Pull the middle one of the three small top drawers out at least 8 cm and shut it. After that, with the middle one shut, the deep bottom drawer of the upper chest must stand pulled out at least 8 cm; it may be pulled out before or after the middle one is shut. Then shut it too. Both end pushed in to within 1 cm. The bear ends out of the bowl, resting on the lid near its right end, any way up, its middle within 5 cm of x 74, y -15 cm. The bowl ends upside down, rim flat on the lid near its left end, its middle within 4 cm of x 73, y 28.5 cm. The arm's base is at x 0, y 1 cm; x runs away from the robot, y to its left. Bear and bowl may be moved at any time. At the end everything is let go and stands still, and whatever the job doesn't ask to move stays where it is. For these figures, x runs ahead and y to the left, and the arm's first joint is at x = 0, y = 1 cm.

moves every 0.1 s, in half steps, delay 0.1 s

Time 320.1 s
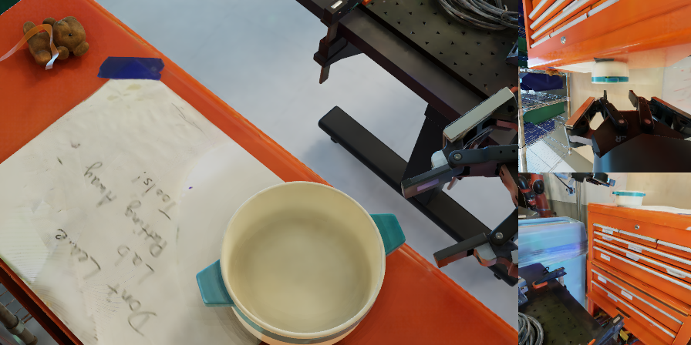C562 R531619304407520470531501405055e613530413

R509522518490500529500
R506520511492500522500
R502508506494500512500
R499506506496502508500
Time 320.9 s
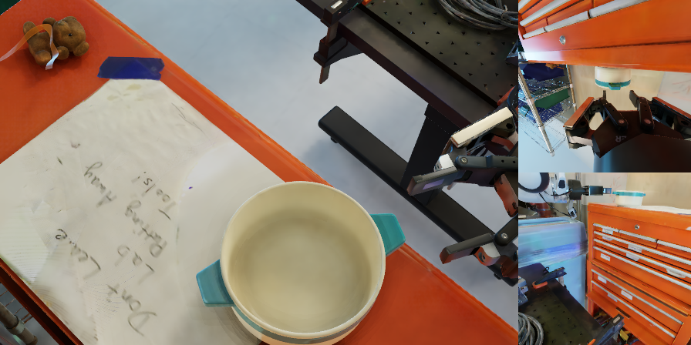C562 R534625308405494469531500405056e618538403

R500508503497500510500
R500504503
Re492500499
R497496502e488496504
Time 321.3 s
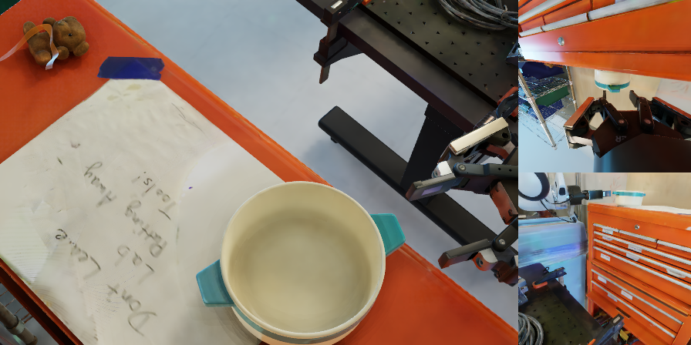C562 R534627308406489469531500405056e619541399

R495496504
R497498502
R500498503
R498498504
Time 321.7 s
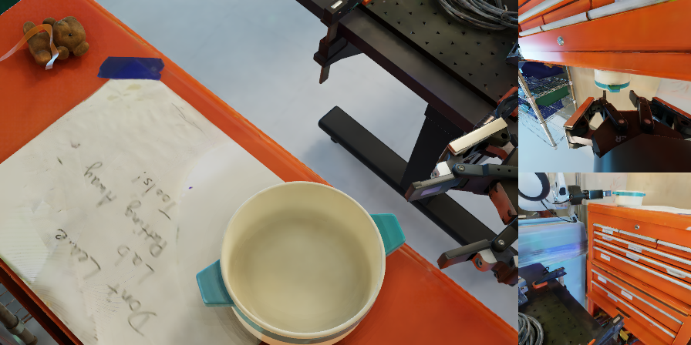C562 R534627307406489469531500405056e617540400

R498498504
hold
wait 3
R486500498
R475500494500502500500
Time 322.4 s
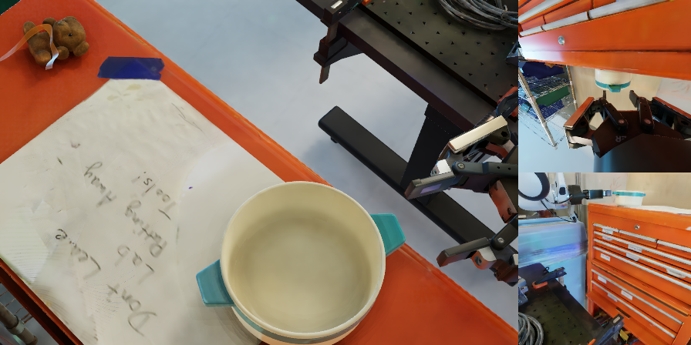C562 R534627308405489469531500405056e617540400

R475500491
R480502488
R484502490
R481502492
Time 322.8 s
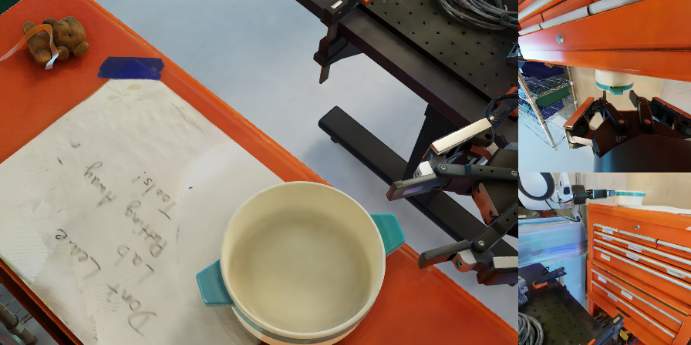C562 R529627307405489471530500404056e616541399

R483502491e480502498
R487504493e480502498
R485502491
R485500491
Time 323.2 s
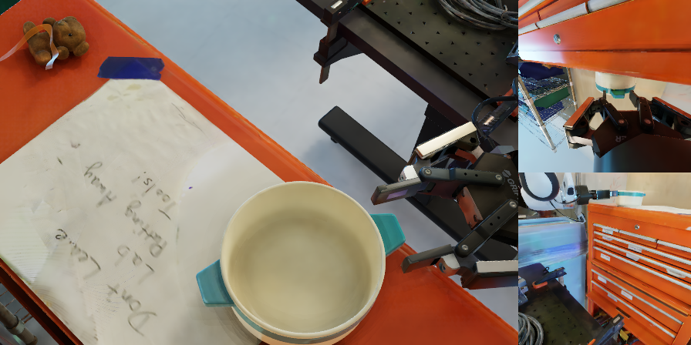C562 R526627307405489471530500404056e613541399

R490502490
R493504495
R496502495
R499502496500500500460
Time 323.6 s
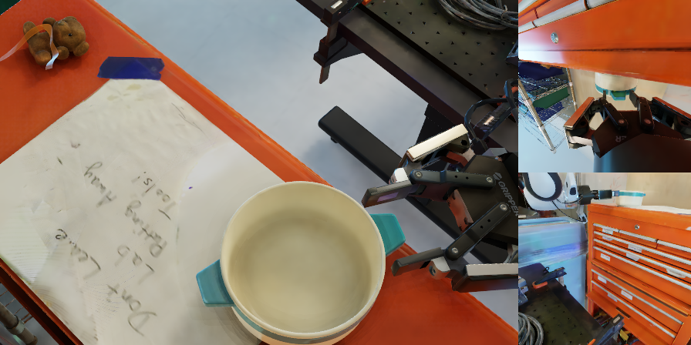C562 R525627306405489471530500404056e613542398

R499502496500500500460
R499502496500500500460
R499502498500500500460
R499500498500500500466
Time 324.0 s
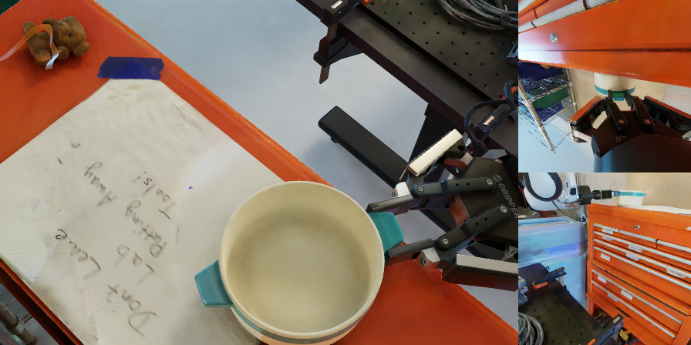C562 R525627305405489471530500404035e613542398

R500500500499500498466
R500500500500500500466
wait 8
R502484499499498498490
R502466496
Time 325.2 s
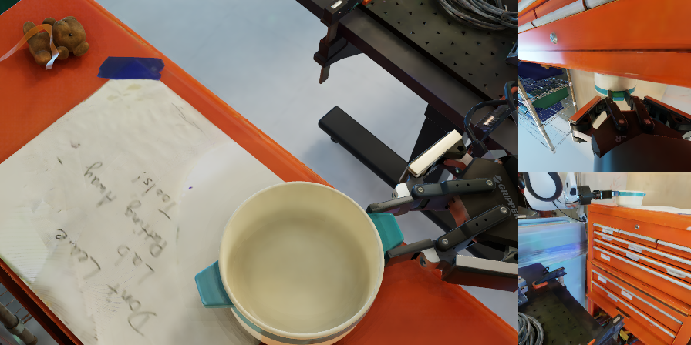C562 R525627305405489471530500404035e612541399

R516448482502490493490
R526444469506484488490
R531454465507480487490
R528464468506482488490
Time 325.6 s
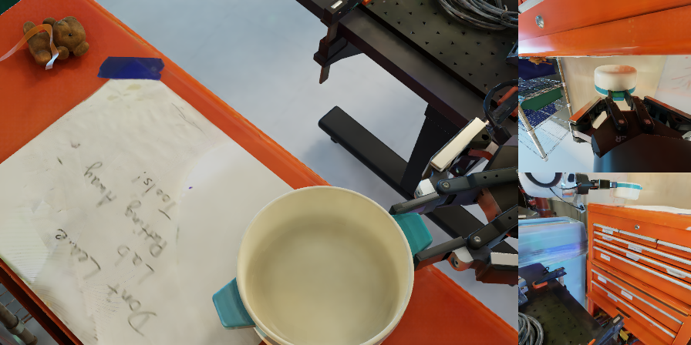C562 R529617301407495463537500407035e612536405

R516488482529490505490
R505496493553498522490
R498500501573500534490
R500498500586500541490
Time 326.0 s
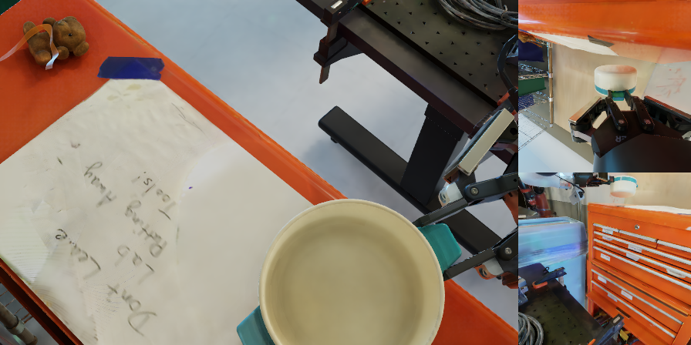C562 R531615297410500457541529414035e612532410

R500496500594500545490
R501496502596502547490e495498504
R501498502593502543490e495498504
R498496501560502527490
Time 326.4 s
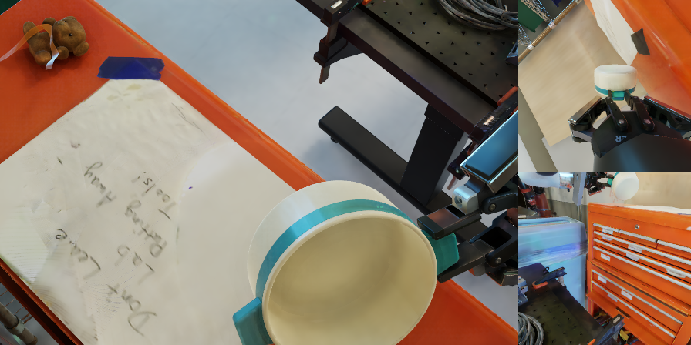C562 R532615297410499457521587455034e612532410

R500496500562500527490
R500498500586500541490
R500496500592500545490
R502496499557500526490
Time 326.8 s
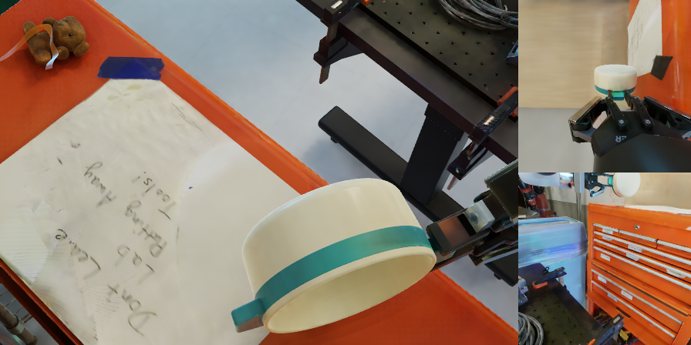C562 R531615297410500457495599510034e612532410

R502498499561500528490
R500498500586500541490
R500496500596500547490
R500498497594502545490
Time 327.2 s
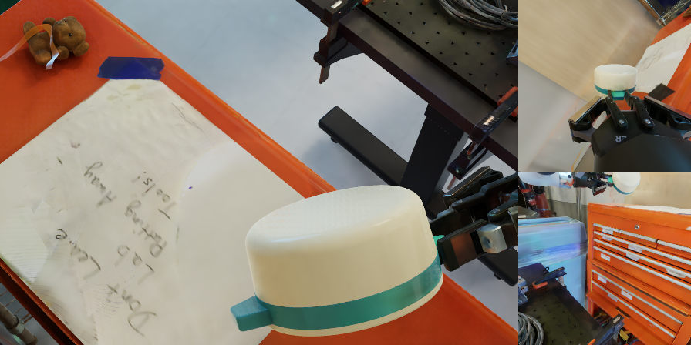C562 R532615297410499457471575560034e613532410

R499498498585502540490
R500498497576502534490
R499498498560500527490
R499498498549500523490
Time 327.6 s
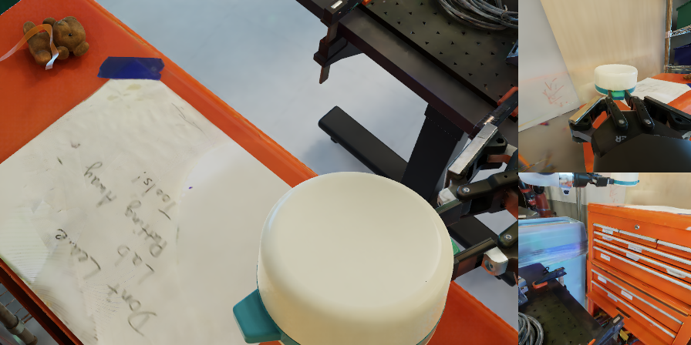C562 R532615297410500457458518589034e614533409

R510518487527494509490
R521538475509488495490
R527552466505484491490e491512482
R522548470504486492490e488512482
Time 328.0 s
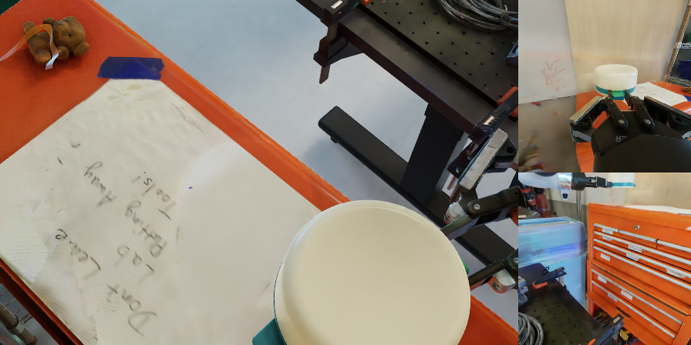C562 R535620295412504452452500588034e615534408

R517542474504488492490
R514532479503490495490
R509528485502494496490
R502522493
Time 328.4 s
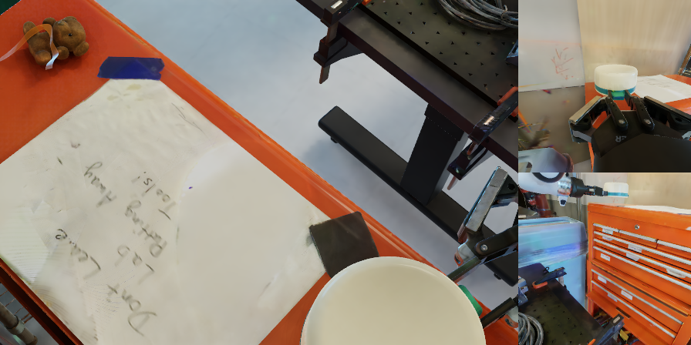C562 R538629290416510446446500584034e613536405

R499520496
R501516494
R501512494
R500506497
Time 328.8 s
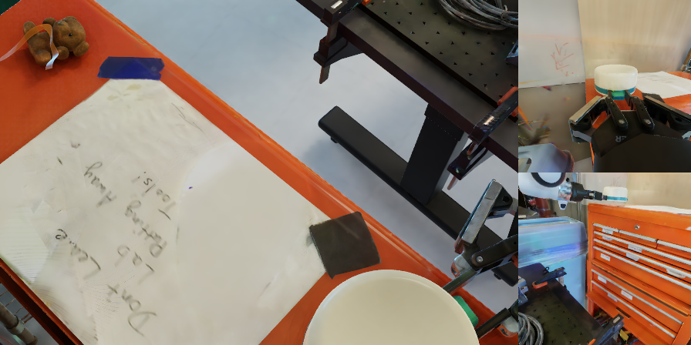C562 R539633290417511446446500584034e613538403

R500506497
R499508498
R499514498
R499508496
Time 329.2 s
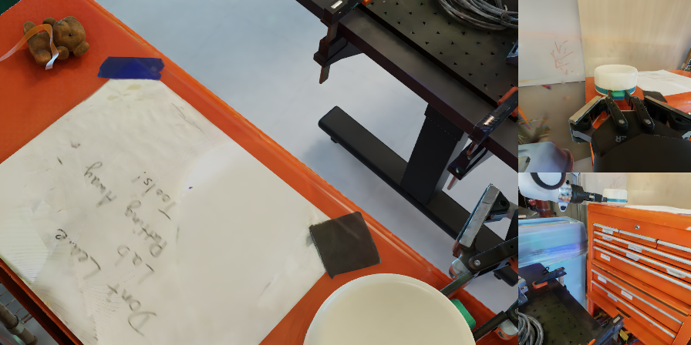C562 R539635290417511446446500584034e614539402

R499500496
R499496496500498500520
R499498498500498500520
R500498500500498500520
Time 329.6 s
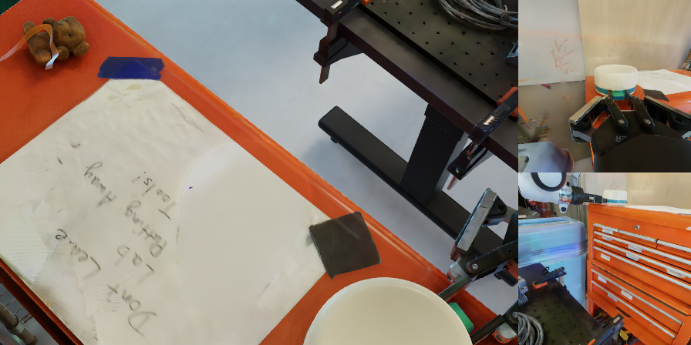C562 R538636290417510446445500584038e614539401

R500498500500500500512
hold
hold
hold
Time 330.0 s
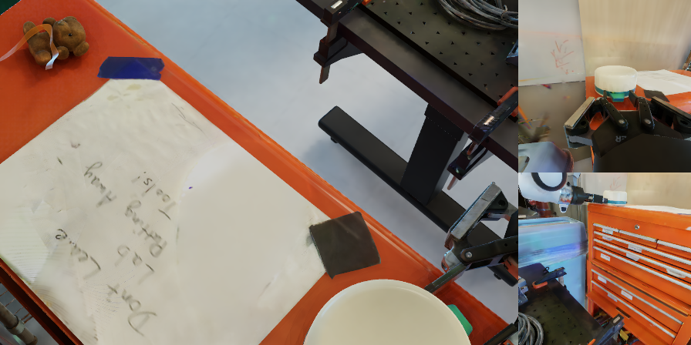C562 R538636289417510445445500584054e614539401

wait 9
R521496514
R542490528
R546486548
R532488556
R497496564500500500490
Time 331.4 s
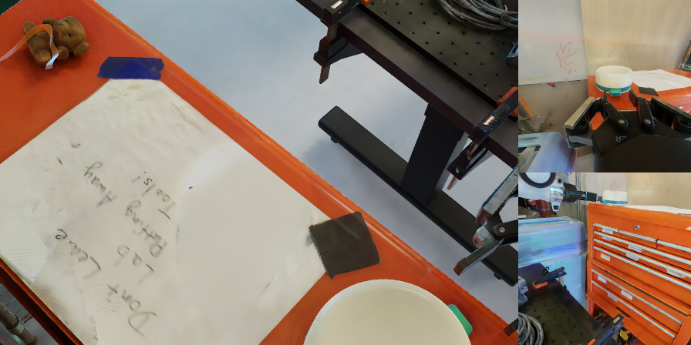C562 R546634296417511445445500584054e616535406

R481498566498500501490
R472498568498498501493
R473514562498498501490
R475528556497500502490
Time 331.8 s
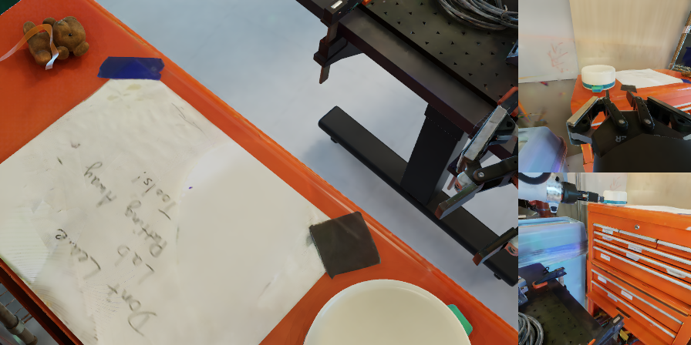C562 R542634309417511446446499584044e614531412

R473538552495500504490
R484524528
R483532521498498504490
R478544520498500504490
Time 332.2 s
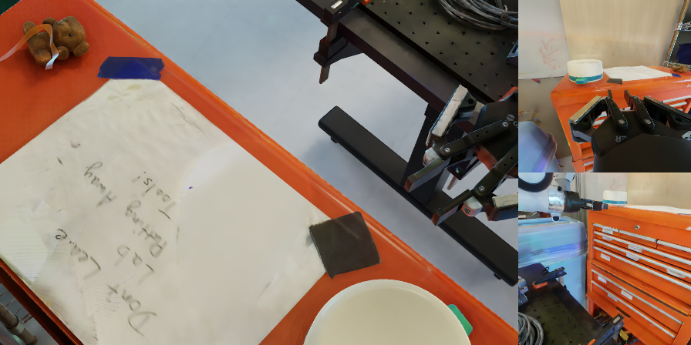C562 R537640319416508446446500584033e613532411

R472566530497502505493
R481546518495500504500
R484538512495500504490
R479544519497500505490
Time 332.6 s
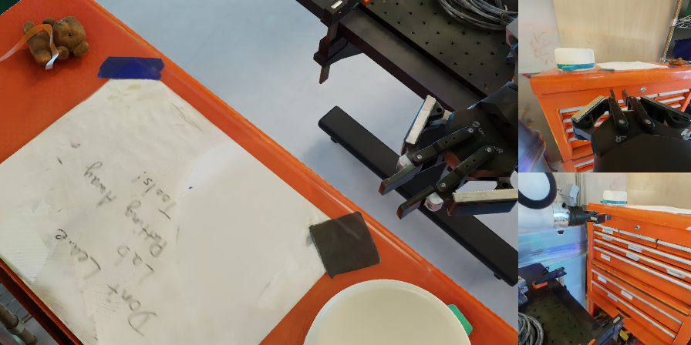C562 R533650324415505447447500585022e613538402

R470564529497500505494
R481548515e486538460
R481534505497500502495
R477528503497500502494
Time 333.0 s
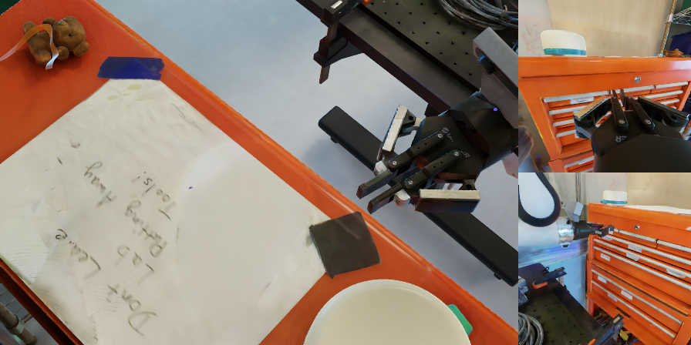C562 R528660329415502448448500585014e612546394

R474540506
R481538502
R486522498
R488516497
